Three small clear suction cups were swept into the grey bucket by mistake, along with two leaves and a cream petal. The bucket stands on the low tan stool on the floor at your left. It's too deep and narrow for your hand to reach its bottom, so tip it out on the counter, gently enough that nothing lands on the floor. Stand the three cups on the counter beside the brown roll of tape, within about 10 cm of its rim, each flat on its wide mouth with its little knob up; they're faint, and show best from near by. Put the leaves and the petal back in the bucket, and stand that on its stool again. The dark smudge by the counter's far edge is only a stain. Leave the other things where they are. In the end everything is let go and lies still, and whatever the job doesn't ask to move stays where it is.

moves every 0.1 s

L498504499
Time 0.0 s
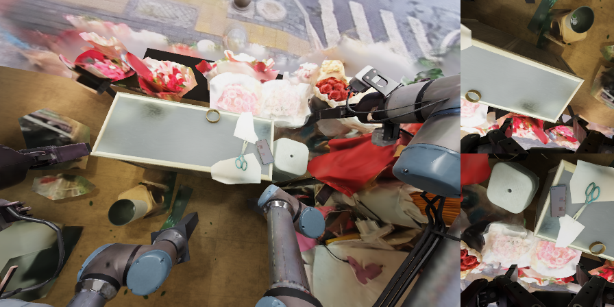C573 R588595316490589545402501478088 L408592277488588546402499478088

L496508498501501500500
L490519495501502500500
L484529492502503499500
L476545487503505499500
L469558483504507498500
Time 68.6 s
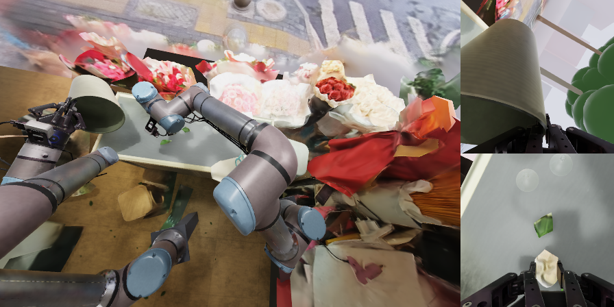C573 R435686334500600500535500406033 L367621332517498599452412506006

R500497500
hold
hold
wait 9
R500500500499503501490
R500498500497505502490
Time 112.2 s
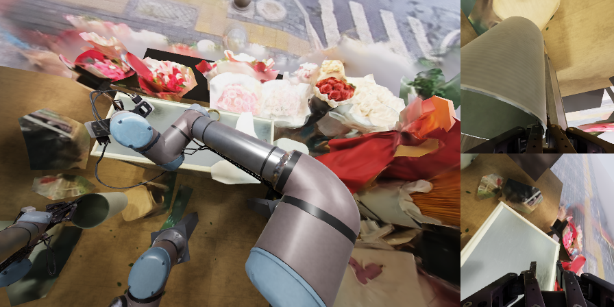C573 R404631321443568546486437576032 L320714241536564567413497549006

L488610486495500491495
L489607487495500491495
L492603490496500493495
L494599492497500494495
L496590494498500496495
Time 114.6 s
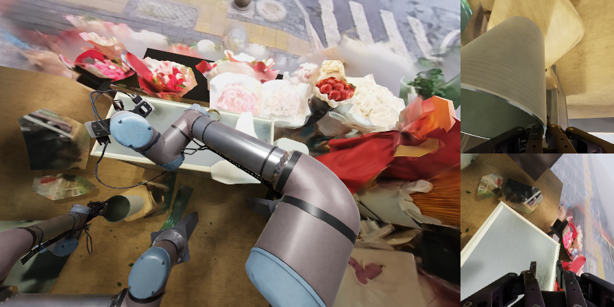C573 R404632321443568546486437576032 L316772237543565563413509549006

L500526502495500501495
L500524502496500501495
L500521502497500500495
L500516501
L500512501
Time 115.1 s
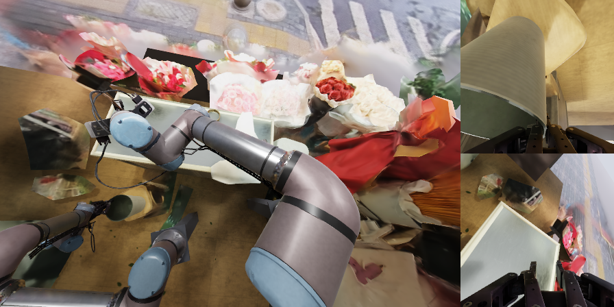C573 R404632321443568546486437576032 L316779237542567561413511548006

L500507500
L500504500
L500502500
hold
hold
L500502500499500500540
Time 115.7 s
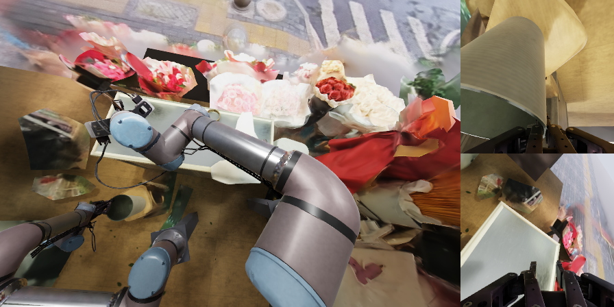C573 R404632321443568546486437576032 L316780237542568560413511548006

L500502500499500500540
L500501500499500500540
L500501500500500500540
L500495500500500500531
L500489500500500500515
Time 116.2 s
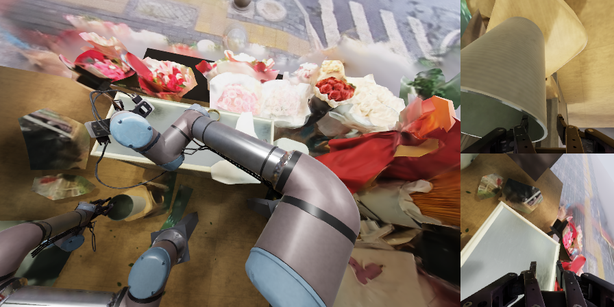C573 R404632321443568546486437576032 L316780237542568560413512548045

L500474500
L499460500
L499444501
L499432501
L499429501
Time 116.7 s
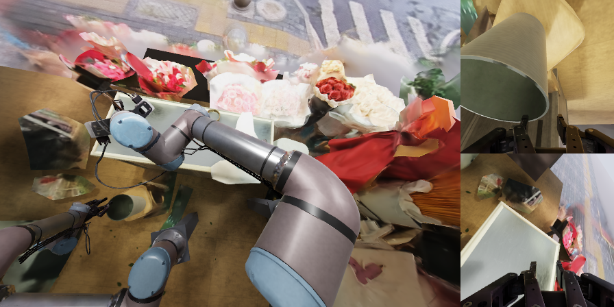C573 R404632321443568546486437576032 L316768237542568560413512548046

L499429500
L500441500
L500453500
L500468500
L500480500
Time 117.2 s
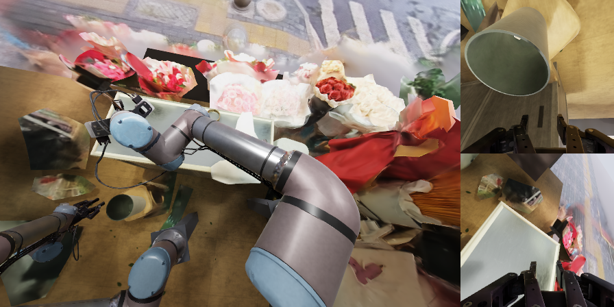C573 R404632321443568546486437576032 L316753237542568560413512548046

L500488500
L499493500
L499496500
hold
hold
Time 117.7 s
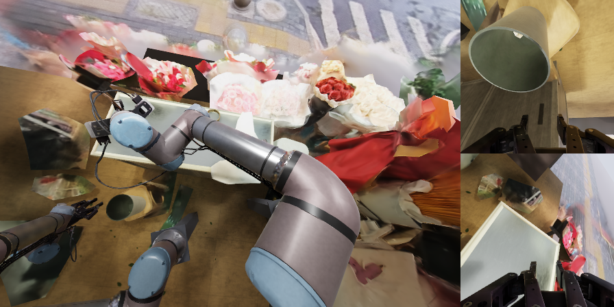C573 R404632321443568546486437576032 L316750237542568560413512548046

hold
hold
hold
hold
hold
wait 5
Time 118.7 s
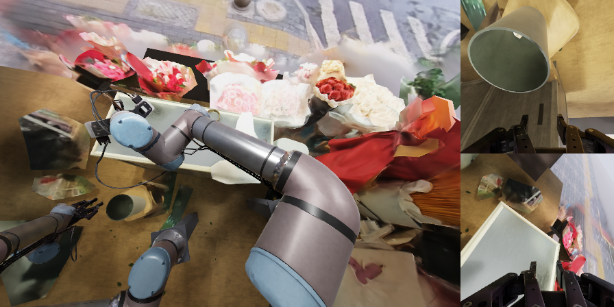C573 R404632321443568546486437576032 L316750237542568560413512548046

hold
hold
hold
hold
hold
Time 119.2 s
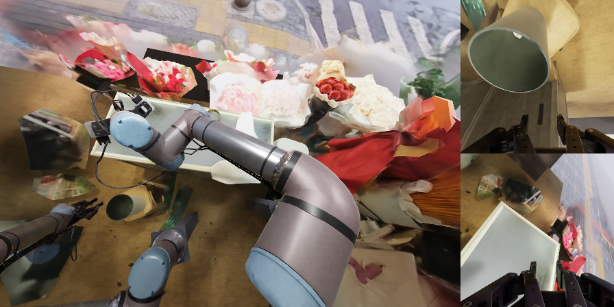C573 R404632321443568546486437576032 L316750237542568560413512548046

done
